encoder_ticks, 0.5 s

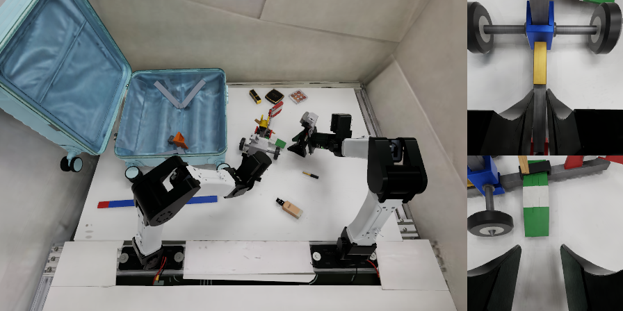R joints -1 109 54 11 -55 -36, 410 -190 43, 42 81 -40, 88 -48 -5, 48. L joints -56 112 58 15 -30 -22, 325 -35 27, 79 -27 -55, -33 -94 -1, 14. Camera -115 39 850, 51 0 -86, -1 -100 -1
2031,3287,2658,2168,1417,1633,48,1410,3320,2708,2217,1707,1802,14

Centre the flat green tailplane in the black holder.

2078,3346,2649,2319,1439,1697,47,1410,3320,2708,2217,1707,1802,0
